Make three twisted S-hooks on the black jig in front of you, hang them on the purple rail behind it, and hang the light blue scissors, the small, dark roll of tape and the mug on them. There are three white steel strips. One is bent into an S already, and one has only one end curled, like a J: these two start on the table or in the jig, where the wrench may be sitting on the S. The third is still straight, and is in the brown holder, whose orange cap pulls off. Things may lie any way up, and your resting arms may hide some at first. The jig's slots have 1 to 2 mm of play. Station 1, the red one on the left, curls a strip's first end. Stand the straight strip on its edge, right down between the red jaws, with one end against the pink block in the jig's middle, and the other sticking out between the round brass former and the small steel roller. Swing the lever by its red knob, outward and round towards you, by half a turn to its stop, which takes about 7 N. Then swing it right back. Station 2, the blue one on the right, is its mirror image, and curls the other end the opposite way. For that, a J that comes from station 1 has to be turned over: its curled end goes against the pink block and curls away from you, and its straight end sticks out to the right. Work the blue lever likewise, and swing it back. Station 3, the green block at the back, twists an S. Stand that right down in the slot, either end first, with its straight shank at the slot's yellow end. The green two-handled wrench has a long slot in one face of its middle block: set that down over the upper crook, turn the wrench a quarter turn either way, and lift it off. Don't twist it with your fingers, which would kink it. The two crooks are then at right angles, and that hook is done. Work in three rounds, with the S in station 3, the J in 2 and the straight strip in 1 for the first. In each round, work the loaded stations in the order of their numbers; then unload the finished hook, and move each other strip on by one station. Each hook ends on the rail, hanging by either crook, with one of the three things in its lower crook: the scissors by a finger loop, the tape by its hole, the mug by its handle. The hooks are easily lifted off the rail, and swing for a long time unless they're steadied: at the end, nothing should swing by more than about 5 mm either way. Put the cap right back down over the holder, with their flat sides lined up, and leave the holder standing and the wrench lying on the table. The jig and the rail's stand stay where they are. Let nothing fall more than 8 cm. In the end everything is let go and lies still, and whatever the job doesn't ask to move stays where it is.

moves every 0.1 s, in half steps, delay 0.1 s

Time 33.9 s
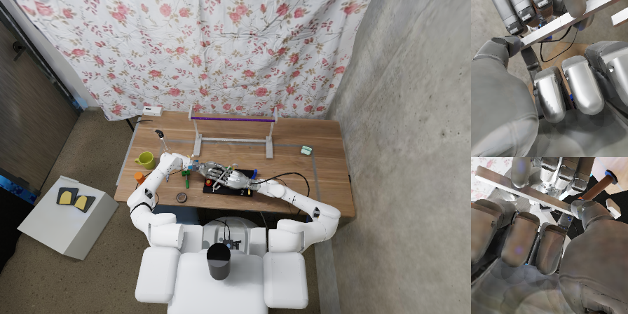C558 R477805400428554544551584482001e601765335 L489798413574453451548587490002e395766353

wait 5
R500498503500500500524
R500498503500500500524
R499500502500500500515
R500500500
